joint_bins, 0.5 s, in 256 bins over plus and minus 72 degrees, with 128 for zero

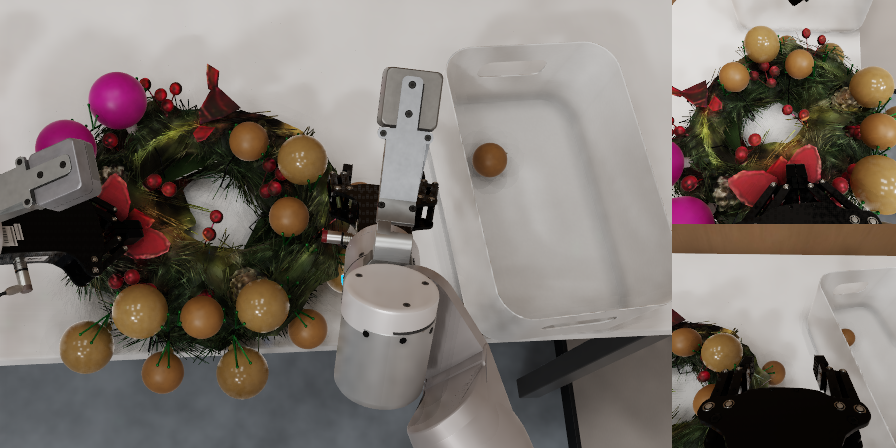R joints 40 20 -41 -87 72 42 -66, 609 -191 154, 72 -21 -65, -17 -98 13, 58. L joints -53 17 46 -39 -15 4 -59, 583 32 92, 23 -79 -57, -97 -25 -3, 1. Camera 294 -4 855, 36 -18 -92, -7 -98 17

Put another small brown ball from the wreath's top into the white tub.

126 103 115 144 111 135 112 208 128 128 128 129 128 128 127 4
